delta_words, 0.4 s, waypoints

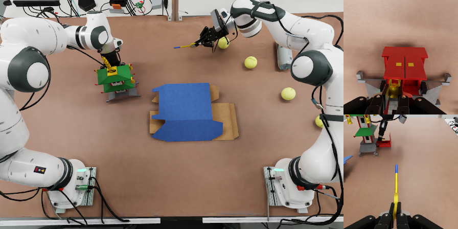R 128 927 769, -82 56 -14, -16 1 99, 7. L -317 983 581, 7 91 -41, 98 1 19, 19. Camera 1039, -1 94 35, 100 1 0

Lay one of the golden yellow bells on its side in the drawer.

R right 0 close 7 L right 4 down 3 near 2 cw 1 close 16
